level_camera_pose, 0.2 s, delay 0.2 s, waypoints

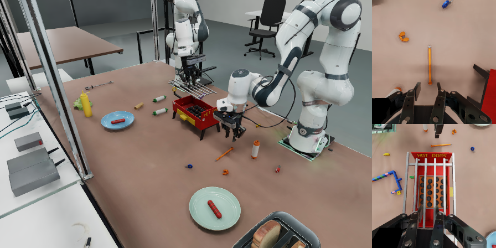R 30 561 1256, 14 97 -18, -81 1 -59, 29. L 225 707 958, -1 100 7, -69 -5 72, 38. Camera 806, 0 55 84, 100 0 0
R508640564514597482419501441029 L556677489499600507431495572038

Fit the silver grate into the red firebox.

R509659562514597482419501441000
